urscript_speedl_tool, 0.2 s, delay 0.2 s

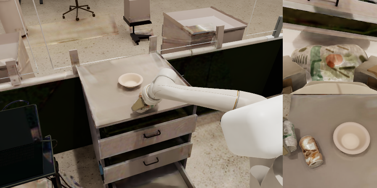R 19 742 899, -27 84 46, -86 1 -51, 130. Camera 1554, 0 60 80, 100 0 0

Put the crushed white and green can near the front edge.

speedl(in_tool([-0.010, 0.003, -0.009, -0.01, -0.02, 0.00]), a=5)
rq_move(115)
